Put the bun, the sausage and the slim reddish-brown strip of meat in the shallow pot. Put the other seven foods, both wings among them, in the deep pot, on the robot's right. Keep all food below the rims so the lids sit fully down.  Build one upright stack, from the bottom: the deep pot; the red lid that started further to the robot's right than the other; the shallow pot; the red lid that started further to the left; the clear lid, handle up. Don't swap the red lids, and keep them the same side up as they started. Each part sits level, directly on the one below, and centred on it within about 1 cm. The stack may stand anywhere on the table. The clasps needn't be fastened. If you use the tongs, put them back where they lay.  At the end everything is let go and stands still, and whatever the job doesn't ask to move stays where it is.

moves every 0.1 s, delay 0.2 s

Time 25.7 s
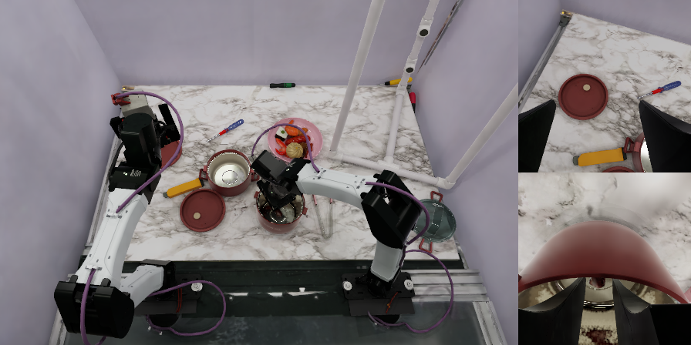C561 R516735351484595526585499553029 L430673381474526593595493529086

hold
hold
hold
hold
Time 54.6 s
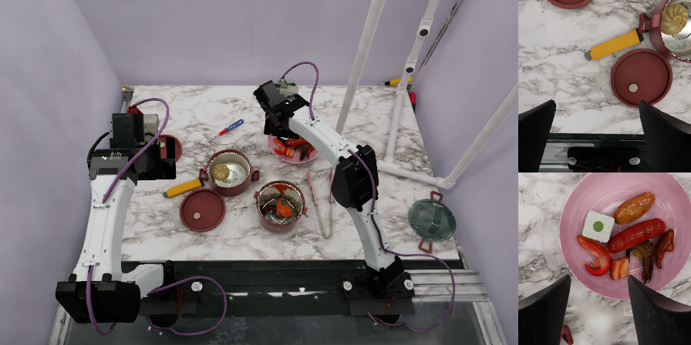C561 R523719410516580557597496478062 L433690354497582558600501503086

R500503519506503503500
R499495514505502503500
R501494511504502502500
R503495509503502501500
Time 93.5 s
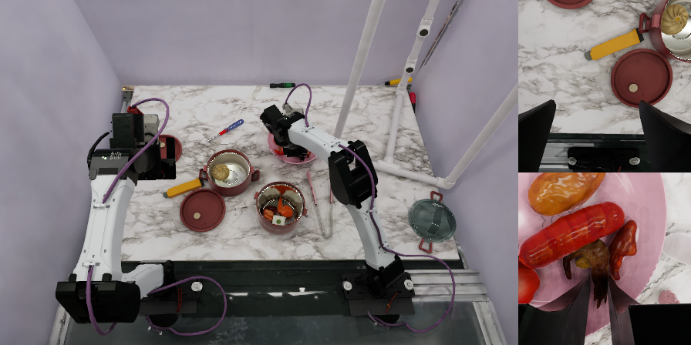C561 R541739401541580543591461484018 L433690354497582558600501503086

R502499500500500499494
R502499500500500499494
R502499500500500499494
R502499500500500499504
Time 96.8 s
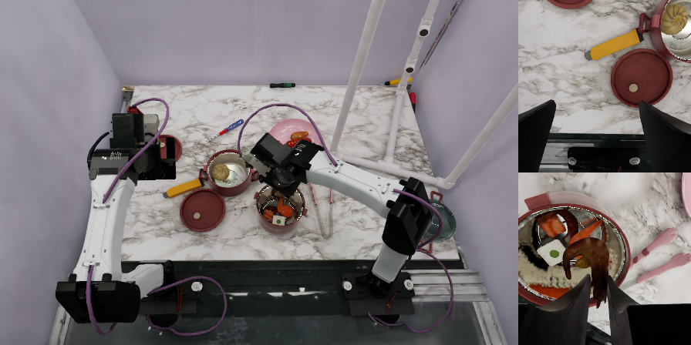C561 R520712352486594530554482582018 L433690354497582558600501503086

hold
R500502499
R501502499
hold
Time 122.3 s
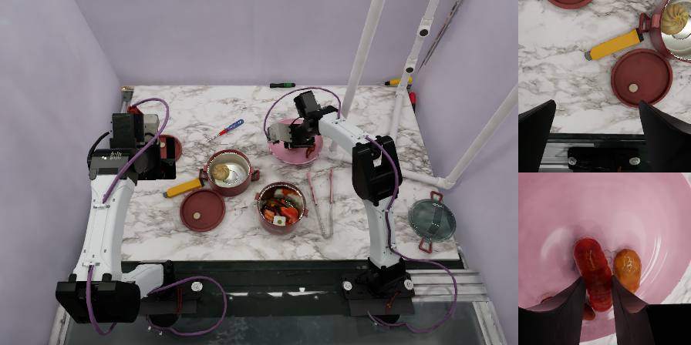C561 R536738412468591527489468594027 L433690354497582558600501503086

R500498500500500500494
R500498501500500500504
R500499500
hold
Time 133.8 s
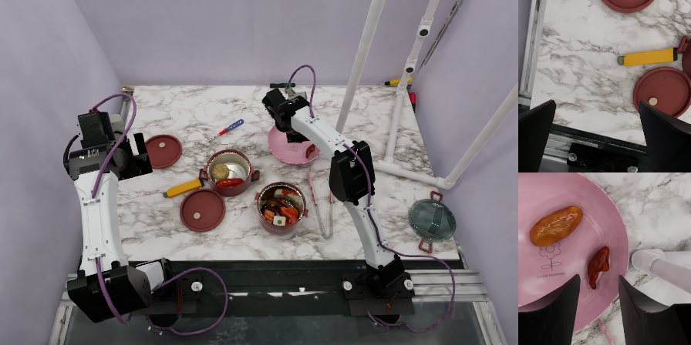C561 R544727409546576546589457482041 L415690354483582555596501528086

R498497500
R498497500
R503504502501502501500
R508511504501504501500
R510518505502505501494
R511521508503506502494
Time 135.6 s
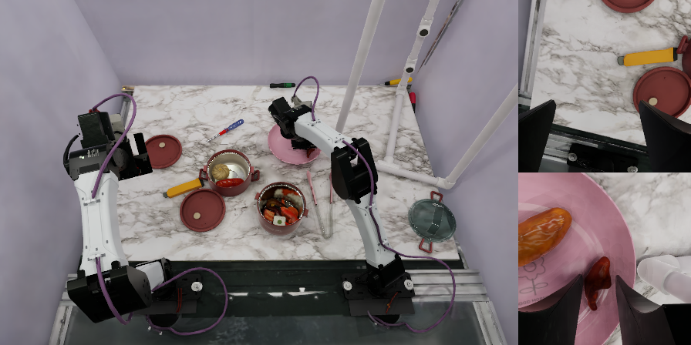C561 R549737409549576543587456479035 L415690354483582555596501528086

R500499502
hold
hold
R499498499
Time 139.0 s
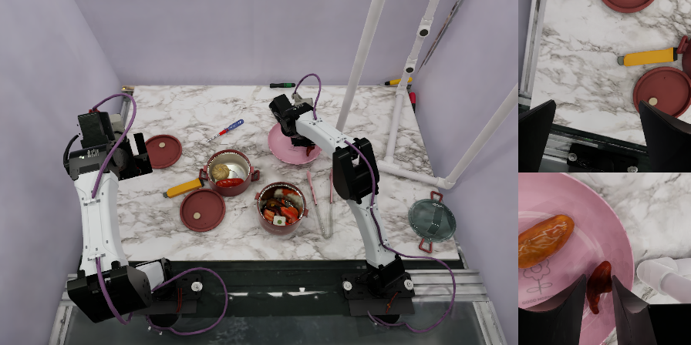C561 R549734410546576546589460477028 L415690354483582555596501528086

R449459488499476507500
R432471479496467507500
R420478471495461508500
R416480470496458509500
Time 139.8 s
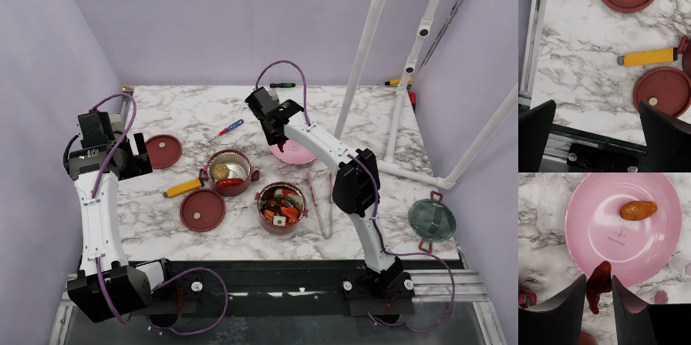C561 R517714400507582557593474526028 L415690354483582555596501528086

R424495469500458511500
R427495470500460511500
R437500476501466511500
R445505481502472511500
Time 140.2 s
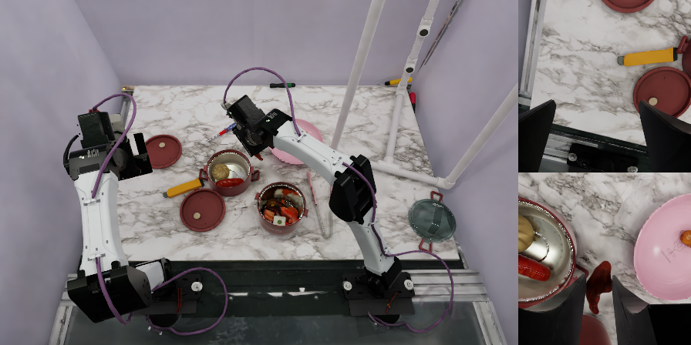C561 R498713391482584552580482557028 L415690354483582555596501528086

R463514491502482508500
R478525496501489504500
R487522499500494502500
R489514502501496503500
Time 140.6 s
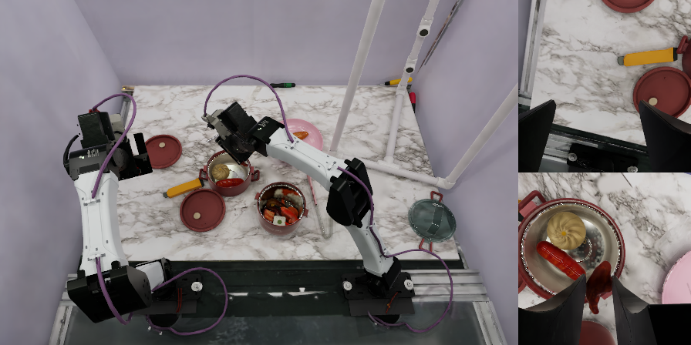C561 R484714384462582542562489578028 L415690354483582555596501528086

R488507503502497504500
R489507503502497503500
R490507502501498503500
R491506502501498503500
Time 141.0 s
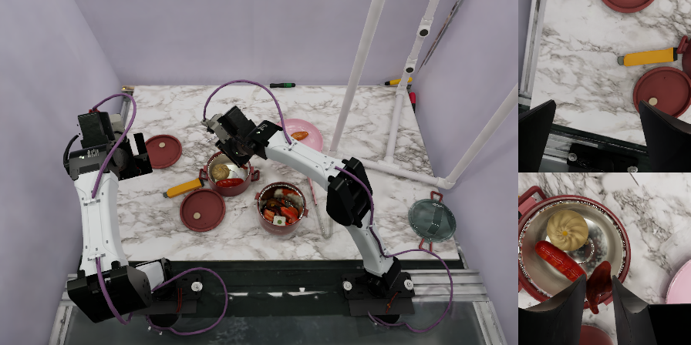C561 R484717383461582542560489579028 L415690354483582555596501528086

R492506501501498502500
R494506500
R496504500
R497504500
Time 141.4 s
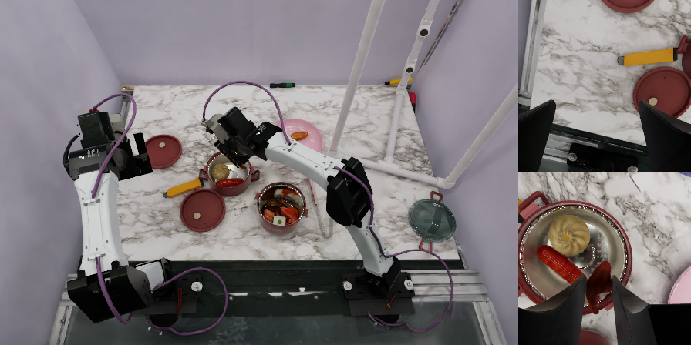C561 R482717384459581542560489579028 L415690354483582555596501528086

R498505499
R499505498
R500505499
R500503499
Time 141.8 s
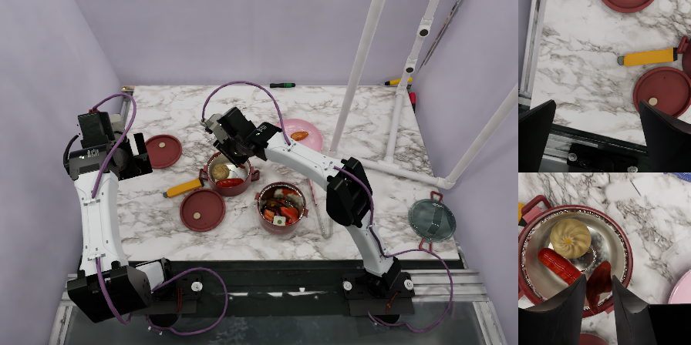C561 R481717384458580542559489580028 L415690354483582555596501528086

hold
hold
hold
hold
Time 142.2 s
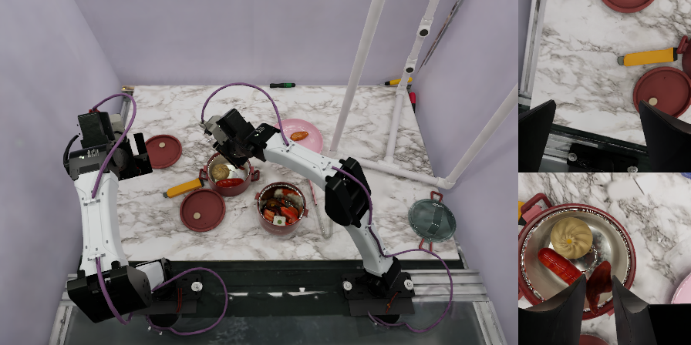C561 R481719384458581542559489580028 L415690354483582555596501528086

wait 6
R499513497
R497527495
R499536496
R500537498
R498521504501501503500
R496509507502501504500
R496503507502501504500
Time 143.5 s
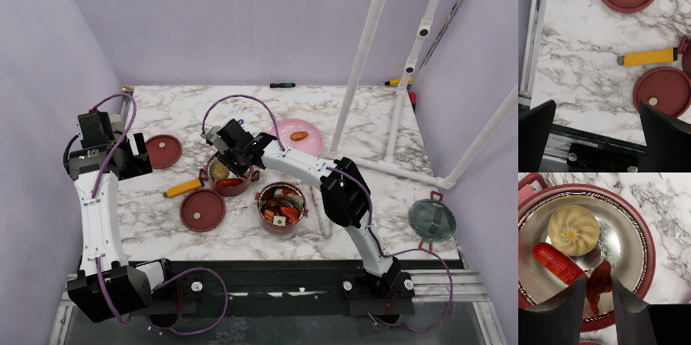C561 R482728381460583539558489581028 L415690354483582555596501528086

R499503506502501503500
R501505504501501501514
R502505503500501501511
R501503502500501501509
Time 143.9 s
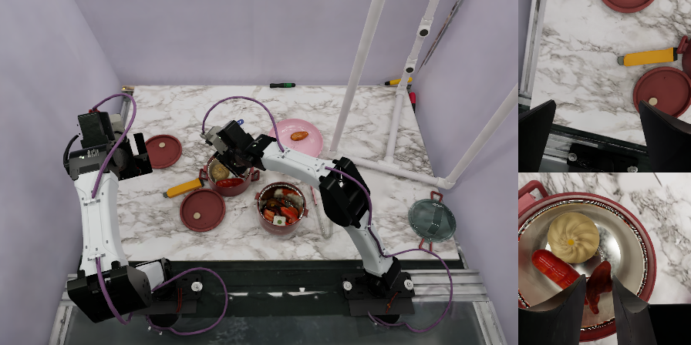C561 R481729382458581541558489581029 L415690354483582555596501528086

R501502502
hold
hold
hold
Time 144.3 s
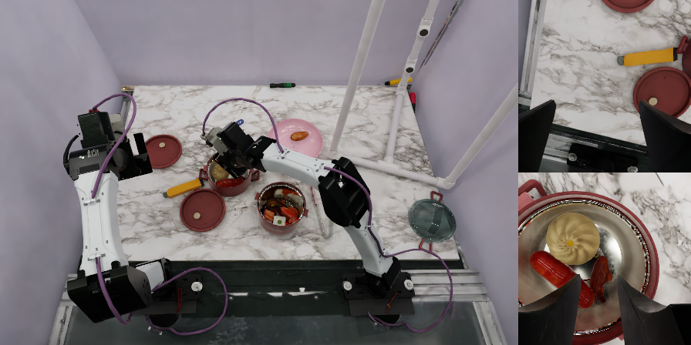C561 R481730382458581541558489581039 L415690354483582555596501528086

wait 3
R503486502500501500500
R505472503500502499500
R511457501499504498500
R516444499498505498500
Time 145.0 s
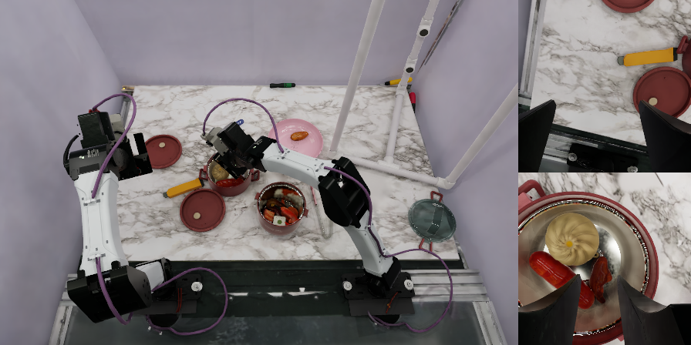C561 R481730382458581541558489581039 L415690354483582555596501528086

R539445494497511498500 L511501507500505500500
R562449488495517497500 L522503513501509499500
R583451484494522497500 L540506527502518499500
R592452484495525498500 L554508539504524498500
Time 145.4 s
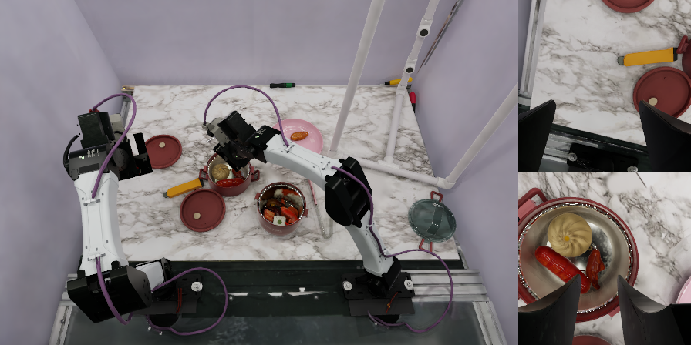C561 R485720383460582541562491578039 L416690354484582555596501527086

R594460483496525498500 L566510550506529497492
R594469481496525498500 L573510555507531497492
R593476478495524498500 L577509555508532497488
R592479477495523499500 L578507554509533497493
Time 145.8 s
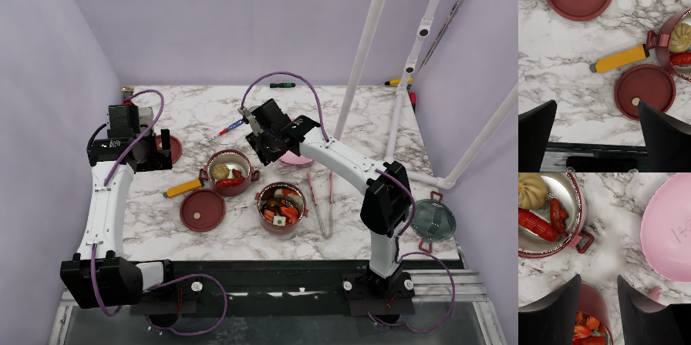C561 R510707379470584545578495562039 L431693363498582557600499504082

R591480476496523499500 L579503554510533496489
R590481474497523499500 L580501553511533495493
R589483472497523499500 L581502551512533495490
R588485471497522499500 L583504548511533495494
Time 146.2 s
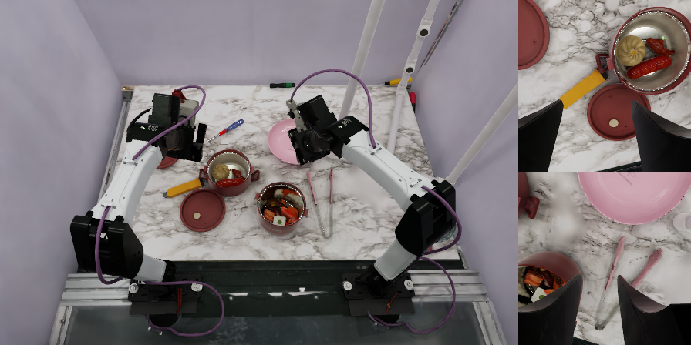C561 R539701375480585548591498541039 L454699377518581555596497473069

R587487470498522499500 L584505546512533494493
R585488469498522500500 L585505545512533493500
R582490468498521500500 L585507542512533492495
R580490469499520500500 L585508540512533491500
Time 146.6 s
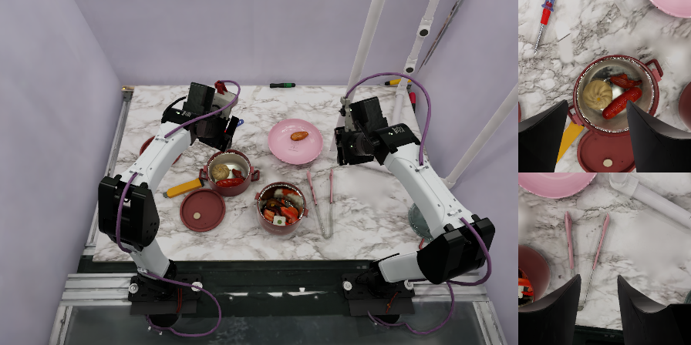C561 R564696370491585553598499518039 L473704389534578552586496449061

R570493471499517499500 L586510538512533490500
R560495473498515498500 L587512535512532489500
R542497478498510498500 L586513532512531488500
R530499482497507498500 L584515529512530488500
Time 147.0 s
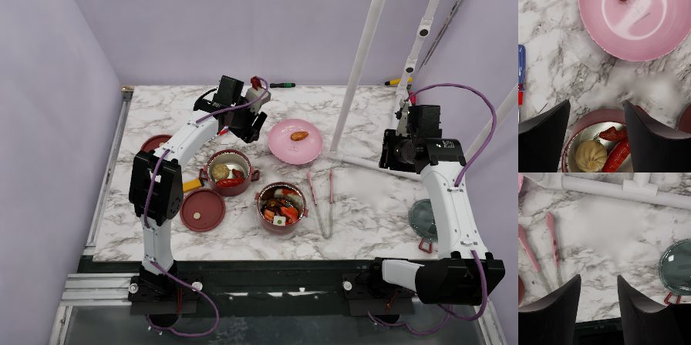C561 R594691362507582556599502485039 L499711404555572543565496424056

R514500486497502499500 L574516524511525488500
R504501489497498499500 L564517520510521489500
R498501491497496499500 L545517512507515492500
R497501491497496499500 L531515510506510494500
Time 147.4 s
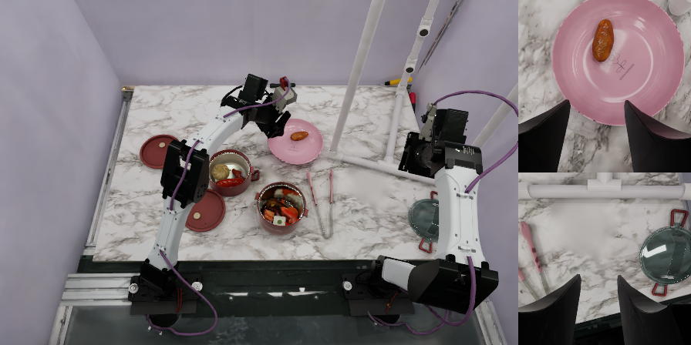C561 R604690359515582555596501473039 L520720414570563534545498411056

R498501491497497499500 L520506505504507496500
R498501491497497499500 L516498502504505496500
R498501492498498499500 L515492501504505496500
R499501495 L513492498504505496500
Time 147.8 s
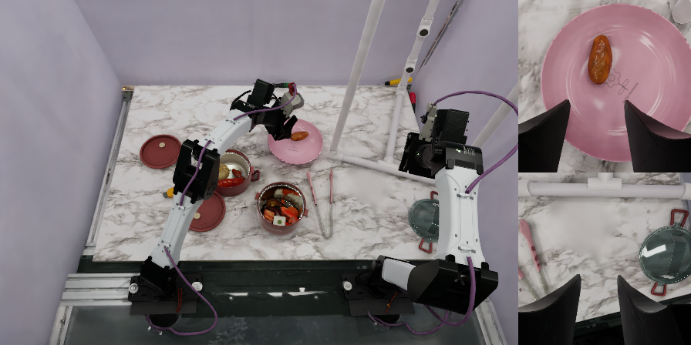C561 R604690359514582555597501475039 L526727418573561531540499408056

R499501497 L513492498503505496500
R500501500 L513493497503505496500
L512494497503504497500
L510495498502503498500
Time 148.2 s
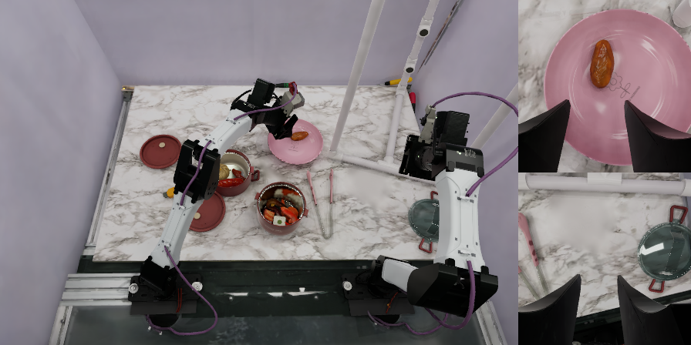C561 R604690357514583554597500476039 L527726418574559531539500408056

L506497498
L502499500
L498501501
L497503501
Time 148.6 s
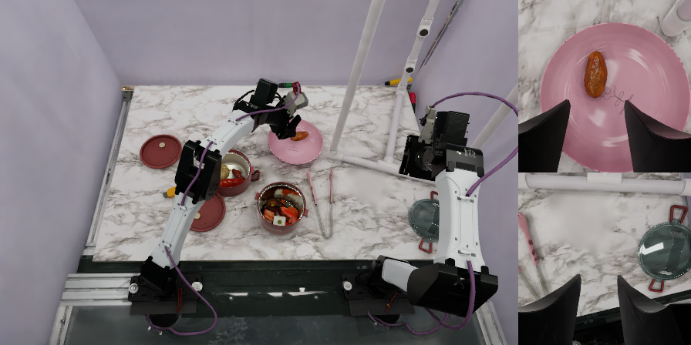C561 R604690357513583554597500476039 L531724417577557529535501406056

L497503501
L497502501
L497503501
L498502501
L499502500
L499502500
L499502500
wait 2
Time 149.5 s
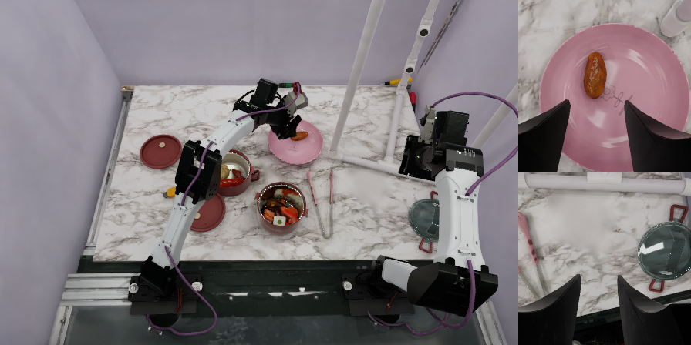C561 R604690357513583554597500476039 L531724417577557529535501406056

L505508501500501500500
L510515501500502499500
L513521504501502498491
L514523506502503497491
L516520507503502497493
L518516507503501497500
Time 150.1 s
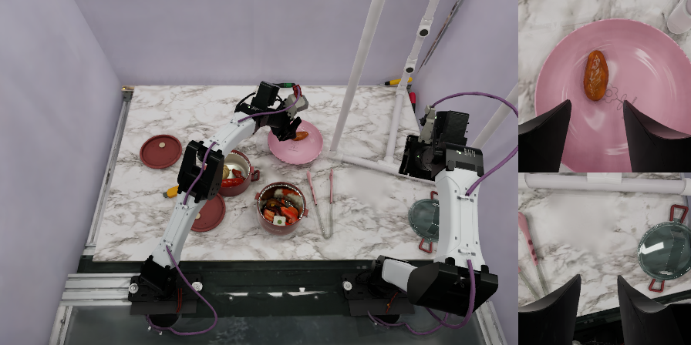C561 R604690357513583554597500476039 L531730419577557529535500406051

L518510505503501497500
L517507504503501497500
L512505504502501497500
L509505505
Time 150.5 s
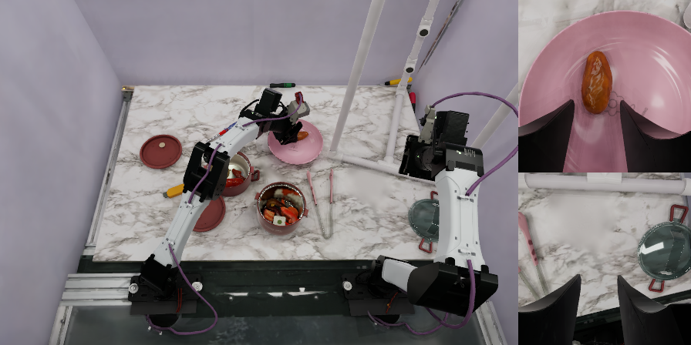C561 R604690357513583554597500476039 L534738420577557528534500406047

L506501505
L504500503
L503500500
L502500499
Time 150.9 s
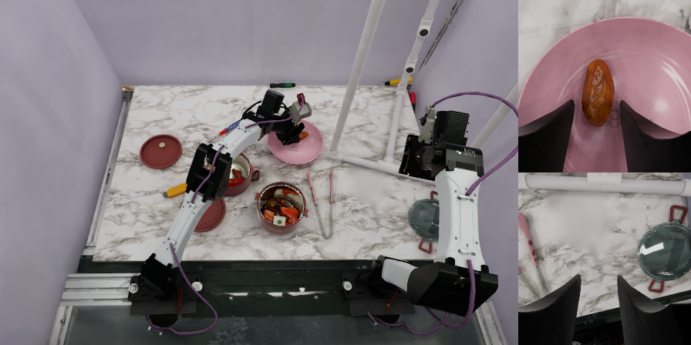C561 R604690357513583554597500476039 L537740422578555529533502406047

L502500499
L502500499
L502501499
L502501499
L501501498
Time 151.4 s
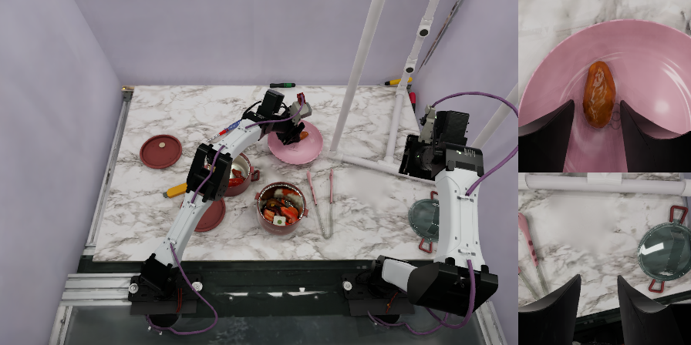C561 R604690357513583554597500476039 L537740422578555529533502406047

L501501498
hold
hold
hold
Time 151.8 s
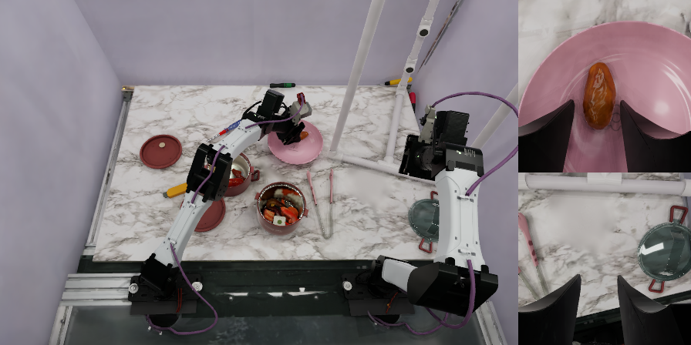C561 R604690357513583554597500476039 L537740422579554529534502406047

L500501499500500501494
L500501499500500501494
L500501499500500501488
L500501499500500501488
L499501499500500501488
L499501500500499501488
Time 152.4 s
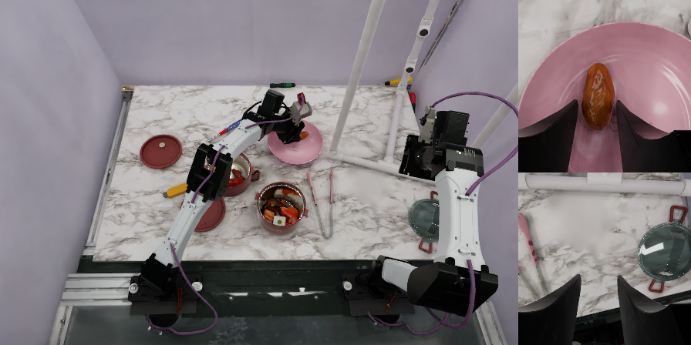C561 R604690357513583554597500476039 L537740422579554529533501406036

L498501500500499501488
L498501500500499501488
L498501500500499501494
L498501500500499501494
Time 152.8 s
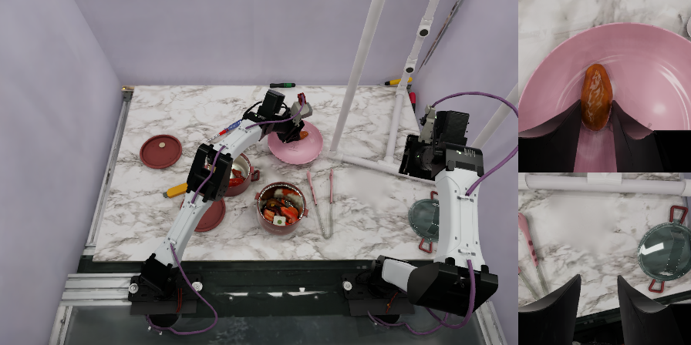C561 R604690357513583554597500476039 L538740422579554529533501406030

L498501500499499501494
L498501500499499501504
L498501499
L498501499
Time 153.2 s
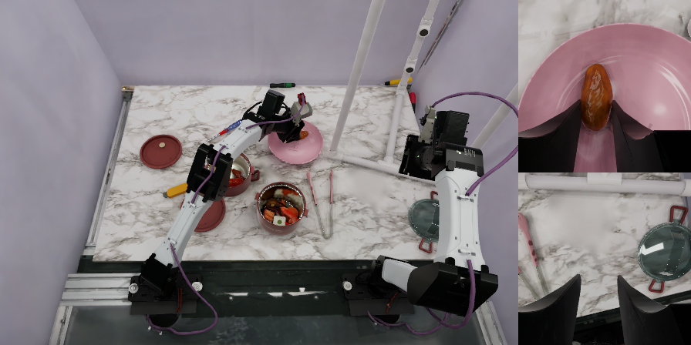C561 R604690357513583554597500476039 L538740422579554529533502406030

L498501499
L498501499
L498501499
L498501499
L498501499
L499501499
L499501499
L498501499
L499501499
L499490500501500499500
L500480501503500498500
L502462501505500497500
L504444502508500496500
L501433500507496499500
L499423497506491502500
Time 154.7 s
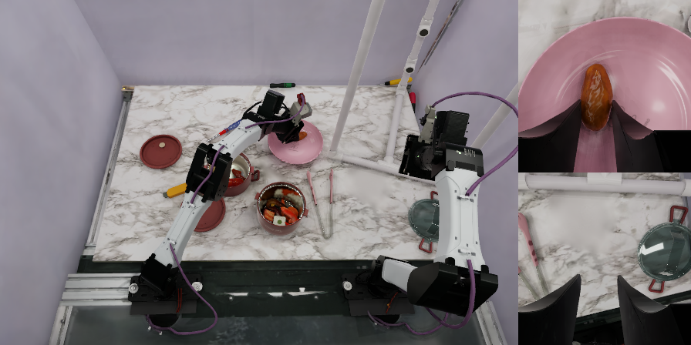C561 R604690357513583554597500476039 L536740421577557529535501406030

L493420480504483507500
L488421466502476511500
L482428448500471512500
L479435440500468512500
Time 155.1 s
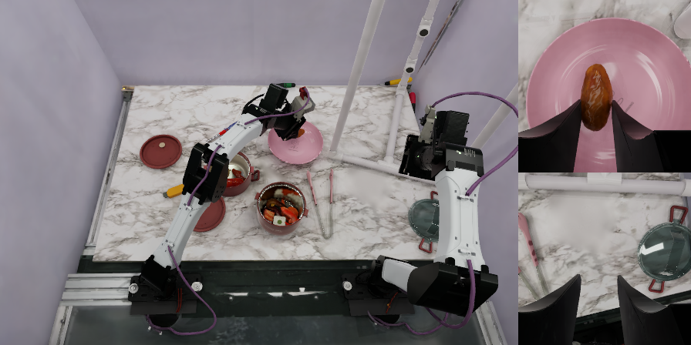C561 R604690357513583554597500476039 L533728415567565535545502411030

L474449435499467510500
L470460436498466509500
L468468436498465507500
L468471436499465506500
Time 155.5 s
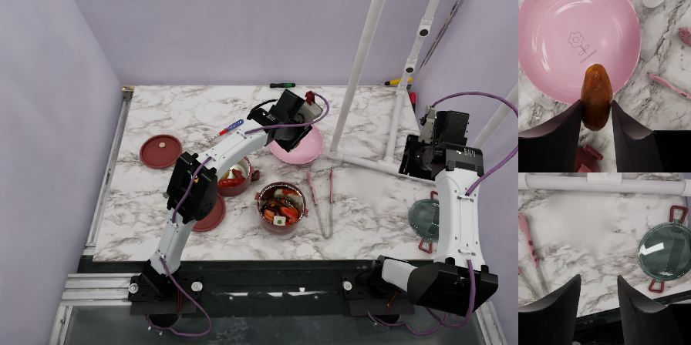C561 R604690357513583554597500476039 L527712392544577546565508424030

L470474437501467503500
L473476438502469501500
L480482448503474499500
L486488458504478497500
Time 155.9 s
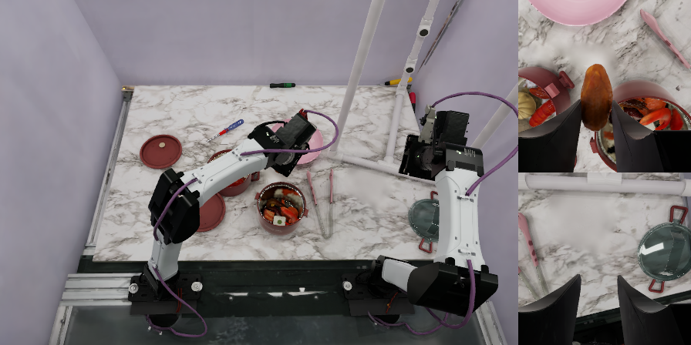C561 R604690357513583554597500476039 L517707367520584551582514445030

L492501476503485496500
L496511488502491496500
L501507501503495495500
L507499508505496494500
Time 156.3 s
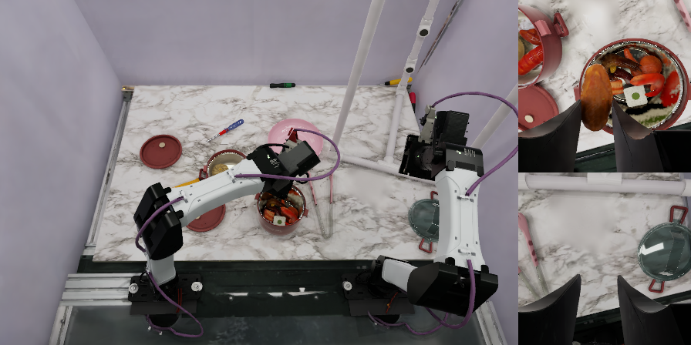C561 R604690357513583554597500476039 L511707351508585552589517459030

L514489512506498491500
L516486513507498491500
L515487513506499491500
L515487512506499491500
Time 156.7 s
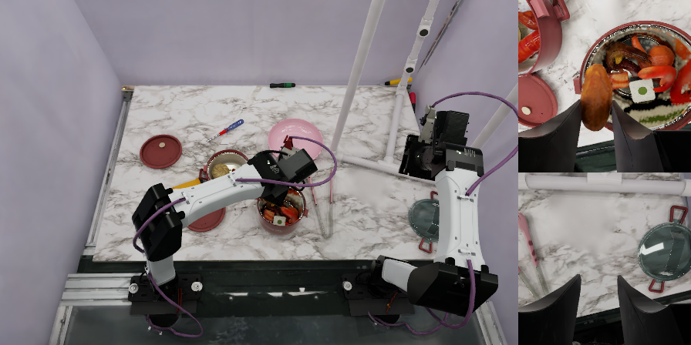C561 R604690357513583554597500476039 L509711348503586551590519461030

L514487511506499492500
L512488509505499493500
L508491507504499495500
L506494504502500497500
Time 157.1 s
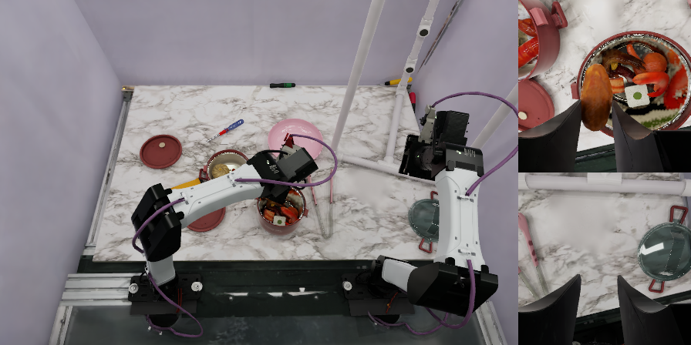C561 R604690357513583554597500476039 L510710350506585553591517462030

L504496503
L502497501
hold
L499502499
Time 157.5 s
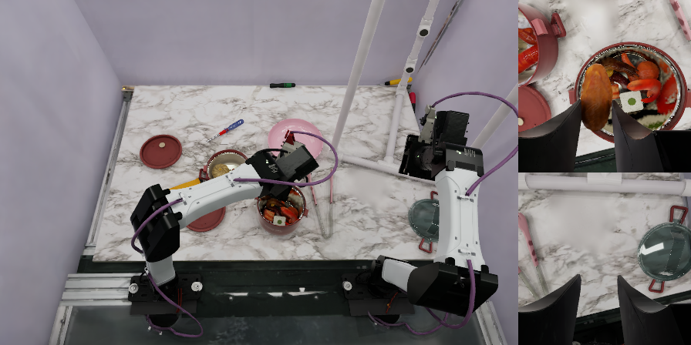C561 R604690357513583554597500476039 L513707351510582556592514463030

L498502499
L498502499
L498503499
L498503499
L498502499
L498502499
L498502499
L501515496
L504528493500501501500
L506542492500501500500
L508551494501500499500
L508545496501500498500
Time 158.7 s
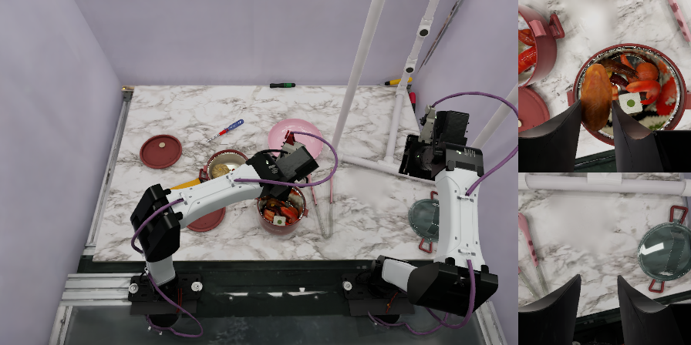C561 R604690357513583554597500476039 L512710351509583555592515463030

L506539500501499498500
L505527501
L504520501
L503514500500499500514
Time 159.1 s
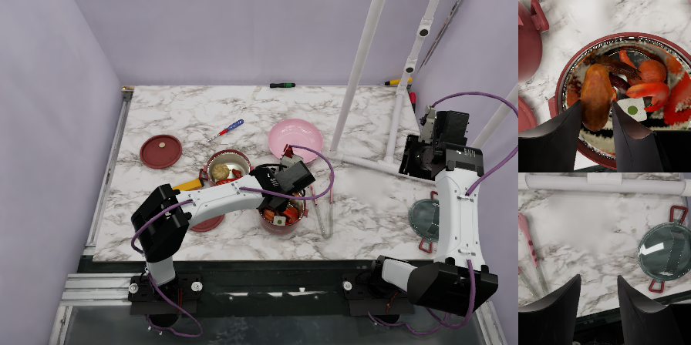C561 R604690357513583554597500476039 L512720349510583555591515462030

L502513500500499500511
L500514499499499501509
L500514498
L499513498
